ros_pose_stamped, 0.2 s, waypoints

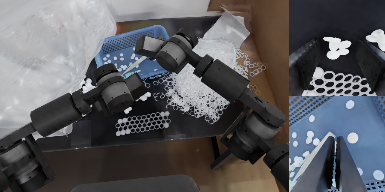R 614 -84 46, 43 24 -87, -15 -93 -33, 2. L 438 18 20, 14 -11 -98, 43 -89 16, 43. Camera 66 -6 868, 43 -4 -90, -10 -100 0
right_pose: {position: {x: 0.6137, y: -0.0839, z: 0.0461}, orientation: {x: -0.960, y: 0.111, z: -0.208, w: 0.149}}
right_gripper: {position: 0.0015}
left_pose: {position: {x: 0.4376, y: 0.0181, z: 0.0196}, orientation: {x: 0.970, y: 0.227, z: 0.054, w: 0.069}}
left_gripper: {position: 0.0426}

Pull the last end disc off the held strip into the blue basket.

right_pose: {position: {x: 0.6139, y: -0.0819, z: 0.0480}, orientation: {x: -0.961, y: 0.109, z: -0.208, w: 0.148}}
right_gripper: {position: 0.0000}
left_gripper: {position: 0.0405}
